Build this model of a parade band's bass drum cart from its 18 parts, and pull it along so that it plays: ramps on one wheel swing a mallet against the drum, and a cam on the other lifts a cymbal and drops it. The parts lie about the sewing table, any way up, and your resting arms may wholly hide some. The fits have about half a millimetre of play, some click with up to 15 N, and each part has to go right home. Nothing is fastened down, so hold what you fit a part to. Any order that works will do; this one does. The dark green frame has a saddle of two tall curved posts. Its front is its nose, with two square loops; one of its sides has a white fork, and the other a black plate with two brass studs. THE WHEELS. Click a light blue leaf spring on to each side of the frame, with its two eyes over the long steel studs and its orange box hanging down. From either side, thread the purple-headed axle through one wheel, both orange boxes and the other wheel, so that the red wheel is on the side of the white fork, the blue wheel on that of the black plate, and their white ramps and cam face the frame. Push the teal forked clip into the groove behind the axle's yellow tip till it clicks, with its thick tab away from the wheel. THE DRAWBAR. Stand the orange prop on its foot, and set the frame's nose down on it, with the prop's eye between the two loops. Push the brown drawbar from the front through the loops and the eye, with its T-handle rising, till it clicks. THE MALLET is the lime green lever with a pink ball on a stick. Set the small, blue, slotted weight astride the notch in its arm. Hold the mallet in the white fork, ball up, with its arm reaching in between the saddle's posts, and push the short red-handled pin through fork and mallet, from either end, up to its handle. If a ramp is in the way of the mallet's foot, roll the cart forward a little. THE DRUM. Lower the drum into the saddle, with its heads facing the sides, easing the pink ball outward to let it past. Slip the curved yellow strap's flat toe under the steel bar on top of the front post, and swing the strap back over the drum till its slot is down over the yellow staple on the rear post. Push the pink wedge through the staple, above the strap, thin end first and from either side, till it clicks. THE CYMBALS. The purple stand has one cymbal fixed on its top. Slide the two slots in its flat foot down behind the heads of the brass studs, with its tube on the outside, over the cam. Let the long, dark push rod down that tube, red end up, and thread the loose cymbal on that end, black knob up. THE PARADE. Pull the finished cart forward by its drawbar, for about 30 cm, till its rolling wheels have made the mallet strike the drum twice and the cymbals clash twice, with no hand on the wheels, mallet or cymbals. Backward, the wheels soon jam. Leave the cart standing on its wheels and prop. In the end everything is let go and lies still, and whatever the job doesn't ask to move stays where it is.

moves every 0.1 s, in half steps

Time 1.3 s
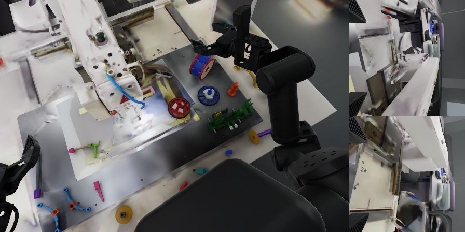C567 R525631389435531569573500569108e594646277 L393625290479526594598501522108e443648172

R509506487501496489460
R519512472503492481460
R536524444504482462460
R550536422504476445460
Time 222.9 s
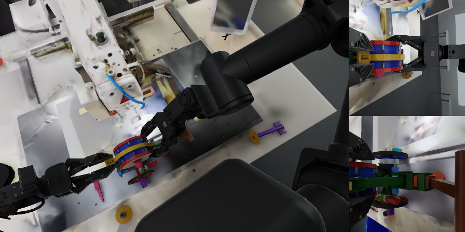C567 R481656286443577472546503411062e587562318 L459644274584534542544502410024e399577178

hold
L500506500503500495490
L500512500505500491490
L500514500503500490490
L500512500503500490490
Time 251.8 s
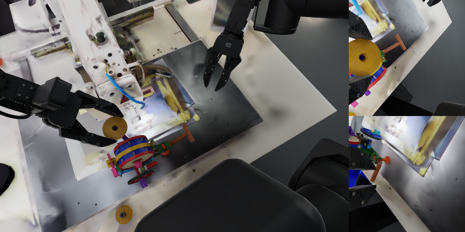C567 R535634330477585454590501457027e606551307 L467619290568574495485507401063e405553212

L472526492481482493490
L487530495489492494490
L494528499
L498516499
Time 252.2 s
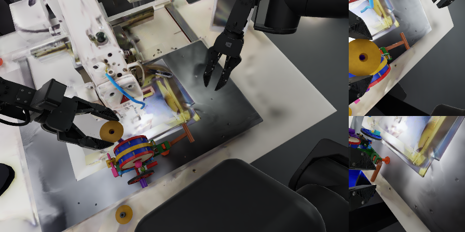C567 R535634331477585454590501457027e605551307 L464624289570571494490501401063e404555212

Re492488498 L498506499
Re494488499
hold
hold
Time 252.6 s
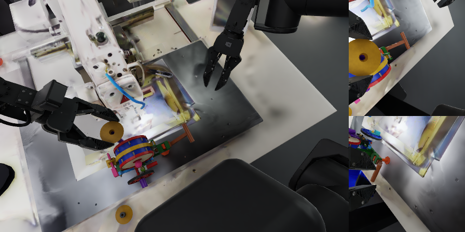C567 R535634331477586454590501457027e605550307 L464624289570571494490501401063e404555212

hold
L501502498502498501490
L505504496
L503504495
L499504497
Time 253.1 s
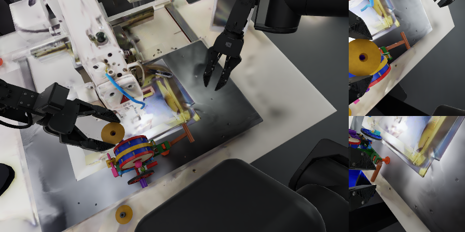C567 R535634331476585454590501457027e604550307 L465625288570571495491502400063e404555211

L498504499
L500506500
L500504500
hold
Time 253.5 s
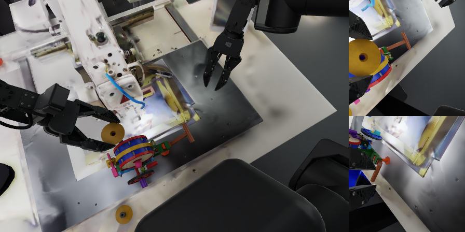C567 R535634331476585454590502457027e604549307 L465626288570572495491502400063e404556211

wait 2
L501502498
L501504498
L501506498
L500508500
L500510500
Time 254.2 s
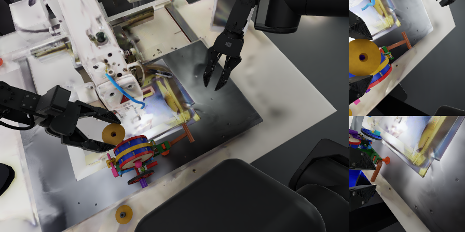C567 R535634331476585454590502457027e604549307 L465627288570571495491502400063e404556211

L500514500
L500514500
L500514500
L500514500
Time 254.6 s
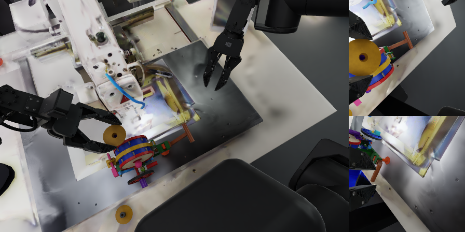C567 R535634331476585454590502457027e604549307 L465630288570571495491502400063e403557212

L500516500
L499516502
L499516502
L500516500
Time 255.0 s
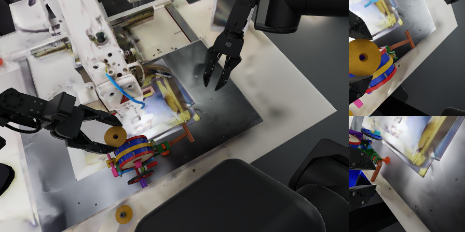C567 R535634331476585454590502457027e604549307 L465633288570571495491502400063e403558213

L500516500
L500516500
L502510501
hold
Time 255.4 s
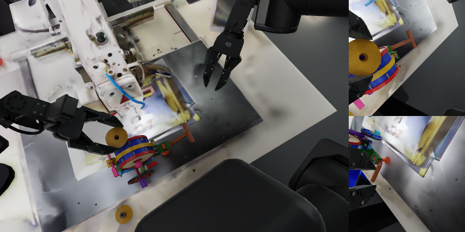C567 R535634331476585454590502457027e604549307 L465635288570571495491502400063e403559213

hold
hold
hold
L498502499499498502514
L498502499499498502510
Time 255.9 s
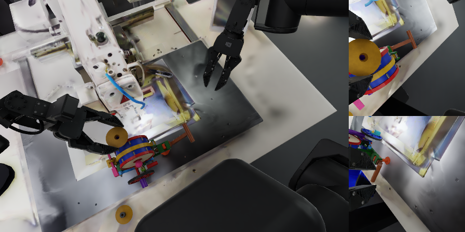C567 R535634331476585454590502457027e604549307 L465635288570572495491502400066e403559213

L498502499500500500509
hold
hold
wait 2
L493490501
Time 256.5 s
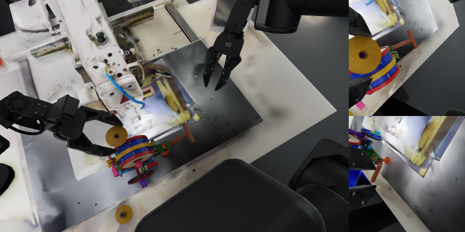C567 R535634331476585454590502457027e604549307 L464635288570572495491501400072e403559213

L483482502
L469462500499498502500
L461448493
L462434469500492509500
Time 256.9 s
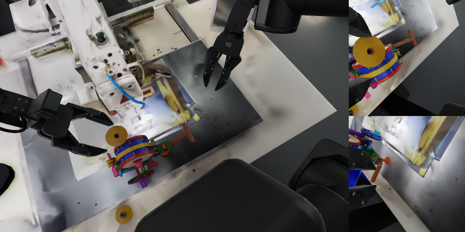C567 R535634331476585454590502457027e604549307 L458628286568573494492500400072e403557207

L466428444499488515500
L456432423499488520463
L440448417500486522463
L414468424500486522471
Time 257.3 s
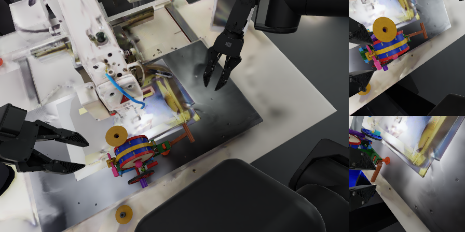C567 R535634331476585454590502457027e604549307 L449617272559581498501497400047e402554189

L396482435498486521489
L399504438498484521500
L411518438498484521500
L451548434499484520500
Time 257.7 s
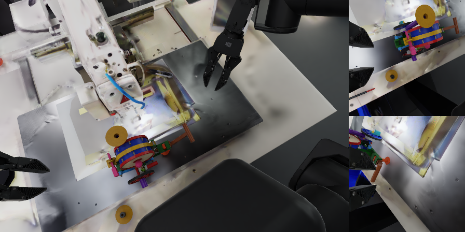C567 R535634331476585454590502457027e604549307 L426619256542591501514495401037e403570170

L480574433498484521500
L514594430497488519500
L529602432498488517500
L535610428498486517500
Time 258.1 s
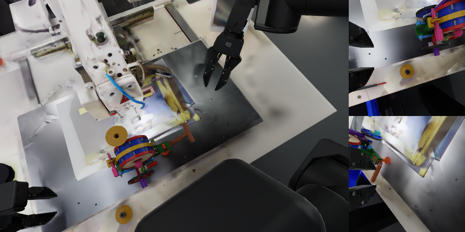C567 R535634331476585454590502457027e604549307 L426639243526597504525497403037e409599158

L532614422494486520500
L531616419493486519500
L535616419493486517500
L534614421492488516500e559468425
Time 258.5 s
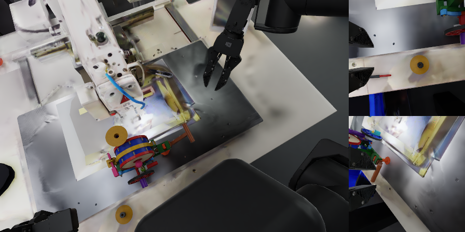C567 R535634331476585454590502457027e604549307 L430661229509600504536501407037e423607143

L538614418490488515500e537446442
L530602430490492511500
L533594445491494504500
L518564469495496502500
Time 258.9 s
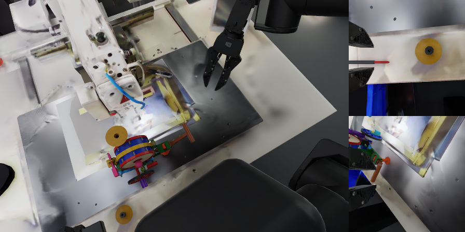C567 R535634331476585454590502457027e604549307 L433680218500600501542501409037e427600136

L516540481
L503518495
L501506498
hold
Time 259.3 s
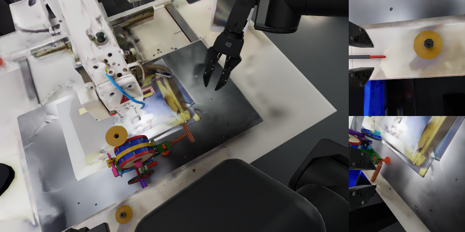C567 R535634331476585454590502457027e604549307 L435683217500600500542500409037e426600137

hold
L500508500500500500487
L500516500500500500487
L500526500500500500490
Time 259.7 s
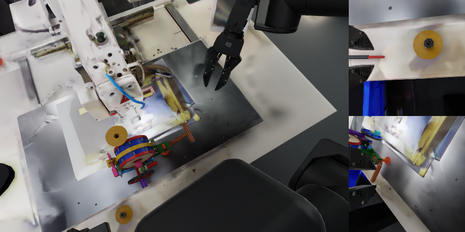C567 R535634331476585454590502457027e604549307 L435685217500600500542500409028e426600137

L502534501
L503536499
L501534498e502516505
L501530498e505518503
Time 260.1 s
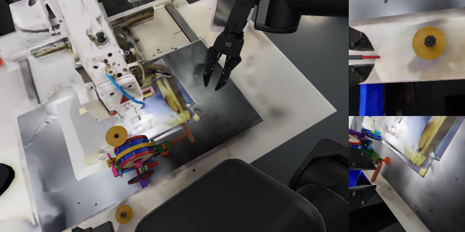C567 R535634331476585454590502457027e604549307 L435691217500600500542500409024e424602139

L501528498
L502520501
L500514500
L499508502
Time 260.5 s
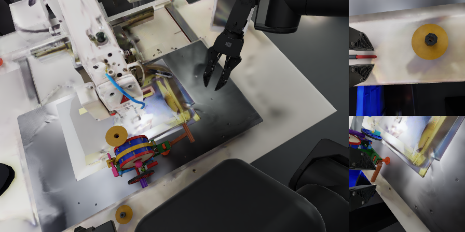C567 R535634331476585454590502457027e604549307 L435696217500600500542500409024e425604140

hold
L500500500500500500476
L500500500500500500476
L501500498500500500484
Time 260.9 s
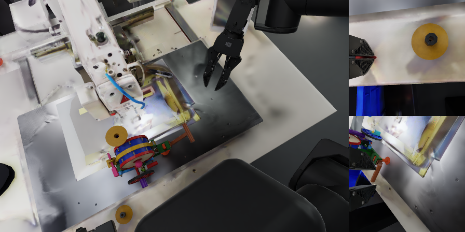C567 R535634331476585454590502457027e604549307 L435696217500600500542500409005e424604140

L501500498500500500495
L501500498500500500495
L500500500500500500495
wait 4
L500488500
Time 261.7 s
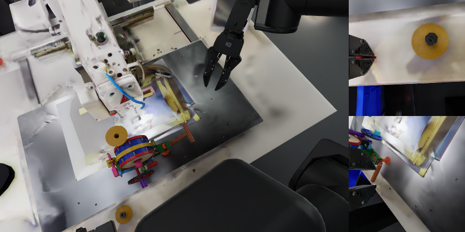C567 R535634331476585454590502457027e604549307 L435696217500600500542500409006e424604140

L500476500
L501450512503500495495
L500428522506500489495
L494406551512498481495
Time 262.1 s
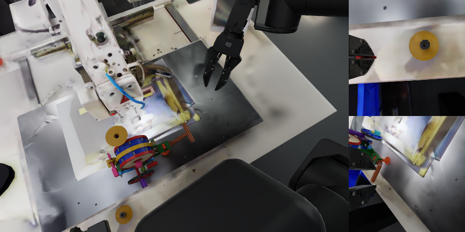C567 R535634331476585454590502457027e604549307 L436685219508600501542497409006e427604138

L491396570516498474495
L484386587522498471495
L488382588524498467495
L503380581524498467495
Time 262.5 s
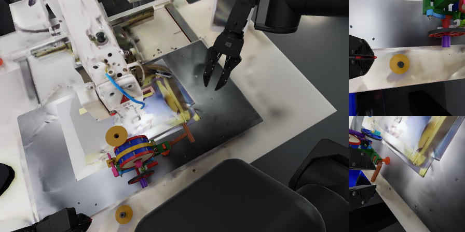C567 R535634331476585454590502457027e604549307 L438663234533594513542497409006e426610141

L520378569522498466495e463504537
L538378556520498465495e466494530
L543378543518498469495
L552378538521498468495
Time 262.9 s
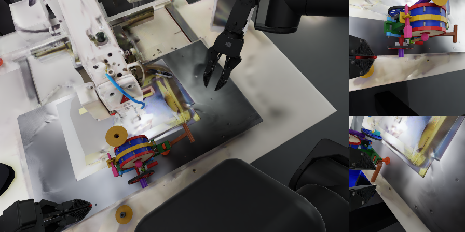C567 R535634331476585454590502457027e604549307 L448638244557579524543497410006e420612148

L556378540522500466495
L557378541520500465495e471498534
L558378539520498465495e467490537
L552380538520498465495
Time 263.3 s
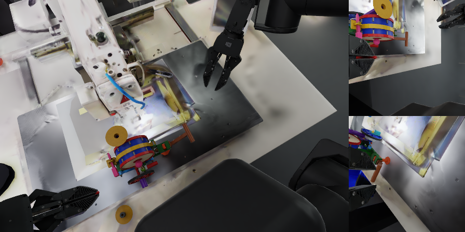C567 R535634331476585454590502457027e604549307 L459617251573560533542498409006e416613155

L552380538520498465495
L540390553520500465495
L526400567520500465495
L501416589518500462495
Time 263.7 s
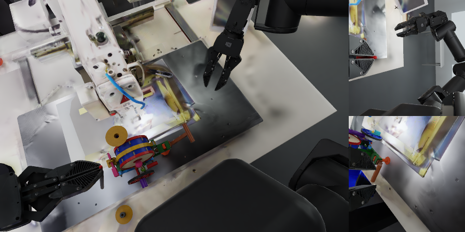C567 R535634331476585454590502457027e604549307 L468592264586529541543500410006e409613167

L484428604518500462495
L476444611515500463495
L475450609516500465495
L482476583511500474495
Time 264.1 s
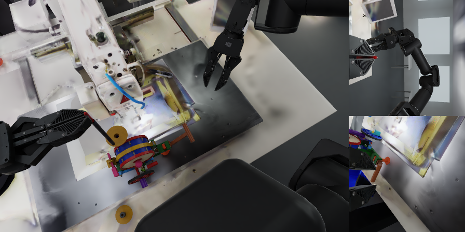C567 R535634331476585454590502457027e604549307 L464581285590502543543499410006e406613179

L488500557509502482495
L495516527505502491495
L500522509
L502514501
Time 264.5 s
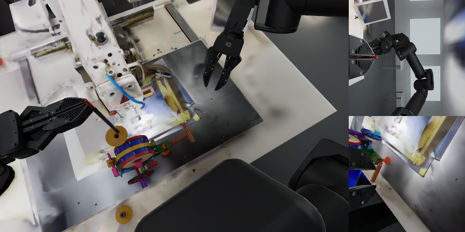C567 R535634331476585454590502457027e604549307 L462583290590496543543499410006e407618185

L502504501
hold
hold
L498506499497500505495
L497510496494500511495
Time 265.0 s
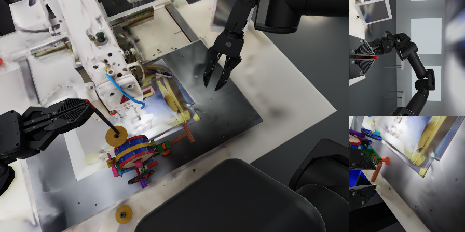C567 R535634331476585454590502457027e604549307 L462584290590498543543499410006e407618185

L496510498496500507495
L498506499
L500510500
L500514500
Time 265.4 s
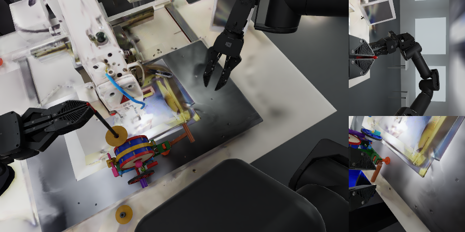C567 R535634331476585454590502457027e604549307 L462586290590501543543499410006e407617184

L500516500
L500516500
L501516498
L501516498
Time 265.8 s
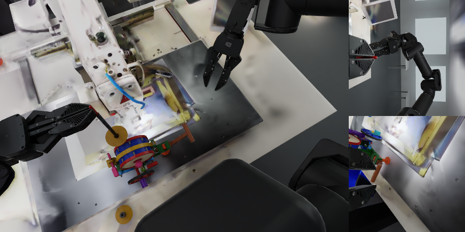C567 R535634331476585454590502457027e604549307 L462589290590501543543499410006e408618183

L500520500
L500522500
L500530500
L500538500
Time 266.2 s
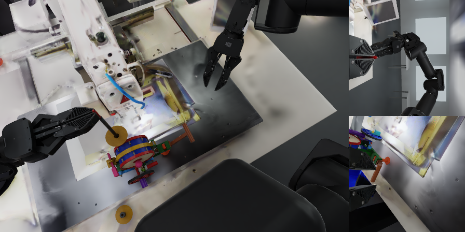C567 R535634331476585454590502457027e604549307 L462593290590501543543500410006e409620182

L500554500
L501566498
L501572498
L500572500
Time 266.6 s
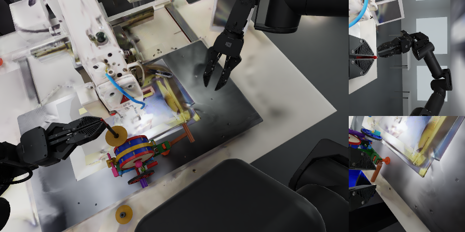C567 R535634331476585454590502457027e604549307 L462607290590501543543500410006e413625179

L500566500
L501556498
L501542498
L500534500
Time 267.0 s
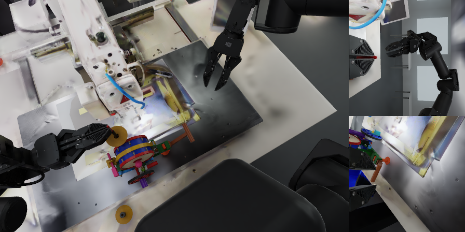C567 R535634331476585454590502457027e604549307 L462616290590501543543499410006e416628178

L500528500
L501524498
L501516498
L501514498
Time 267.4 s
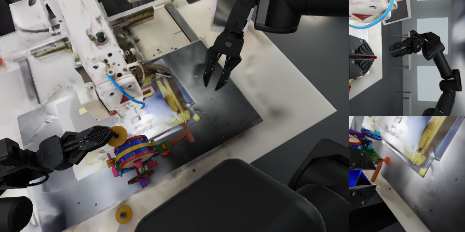C567 R535634331476585454590502457027e604549307 L462621290590501543543499410006e417630177

L500516500
L500518500
L501512498
L501510498
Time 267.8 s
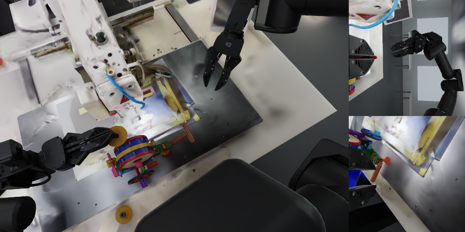C567 R535634331476585454590502457028e604549307 L462623290590501543543499410006e418631177

L500512500
L500510500
L503506499
L503502499
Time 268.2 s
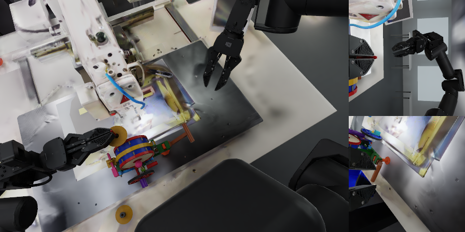C567 R535634331476585454590502457028e604549307 L462624290590501543543499410005e418631177

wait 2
L500502500500500500514
L500502500500500500510
L501500498500500500508
hold
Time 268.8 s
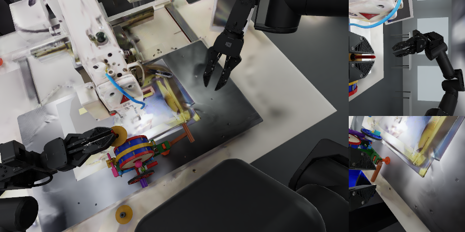C567 R535634331476585454590502457028e604549307 L462625289590501543543499410013e418631177

hold
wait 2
L488500496
L478500491
L460506477498500504500
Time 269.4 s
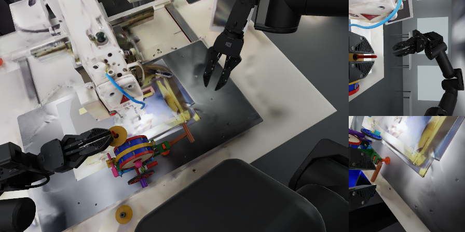C567 R535634331476585454590502457028e604549307 L459625288591501542542499409014e418630176

L449512464496500507500
L456538446490500520500
L470562428486500531500
L486584409481500542534
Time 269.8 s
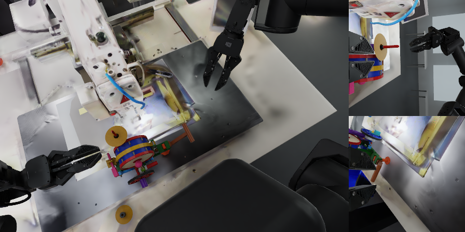C567 R535634331476585454590502457028e604549307 L452634276589519542543500410018e416622166

L495596401476502546534
L500600396475502548526
L500598396475502548510
L501598394475502548500
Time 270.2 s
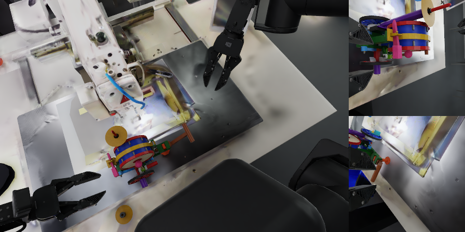C567 R535634331476585454590502457028e604549307 L450651258578552536542501409047e417610151

L501594394476502546500
L503592398477500544500
L505590403477500544500
L513578428483502532500
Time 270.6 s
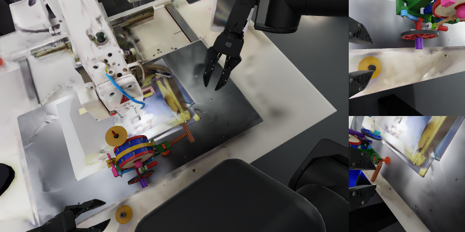C567 R535634331476585454590502457028e604549307 L449673237552582524540501409047e427606138

L521568450489502521500
L520550474493500510500
L523532490
L509516500
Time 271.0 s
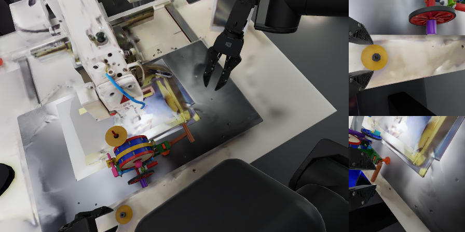C567 R535634331476585454590502457028e604549307 L453682233546586520540500408047e428603137

L501506498
hold
hold
L502506501499500502488
